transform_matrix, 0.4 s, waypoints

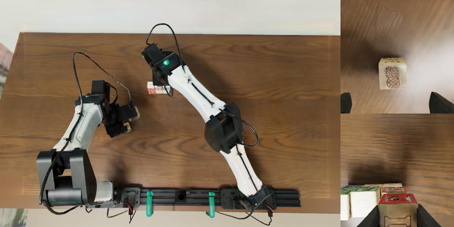R 457 55 103, 38 -1 -92, 2 -100 2, 29. L 273 235 70, 6 -19 -98, -92 -40 2, 69. Camera 27 37 896, 33 1 -94, 1 -100 0
right matrix: 0.924 0.018 0.383 0.457 0.025 -1.000 -0.013 0.055 0.382 0.022 -0.924 0.103; gripper: 0.029
left matrix: 0.391 -0.918 0.060 0.273 -0.899 -0.395 -0.190 0.235 0.199 0.020 -0.980 0.070; gripper: 0.069

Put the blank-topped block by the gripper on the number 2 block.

right matrix: 0.920 0.017 0.392 0.458 0.021 -1.000 -0.007 0.058 0.391 0.015 -0.920 0.101; gripper: 0.022
left matrix: 0.390 -0.919 0.061 0.273 -0.899 -0.395 -0.190 0.235 0.199 0.019 -0.980 0.070; gripper: 0.070
